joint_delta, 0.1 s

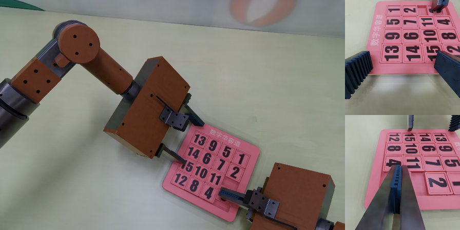R joints 79 -102 -83 -107 39 78 -76, 288 -71 26, 37 68 -63, 88 -47 1, 0. L joints -116 -93 133 -80 -58 86 70, 397 1 26, -32 -62 -72, -89 46 0, 79. Camera 242 41 556, 37 -2 -93, -1 -100 1

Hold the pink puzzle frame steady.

R519503506505492512509500 L500501502502501502502499
